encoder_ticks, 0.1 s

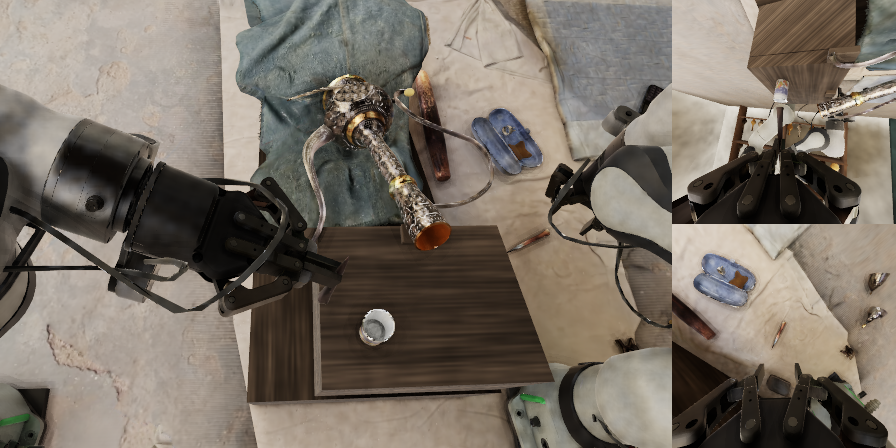R joints -2 -42 8 -170 3 126 41, 284 -464 191, -3 -7 -100, -63 -78 7, 52. L joints 9 -67 -49 -153 -117 87 -92, 120 -37 464, -26 -91 -31, 96 -23 -13, 6. Camera -1 -2 885, 37 -10 -92, -4 -100 9
2027,1567,2134,109,2080,3483,2510,52,2152,1288,1486,309,715,3035,1000,6

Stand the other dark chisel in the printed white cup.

2001,1700,2083,110,2160,3595,2543,52,2153,1334,1457,323,646,3012,1069,0
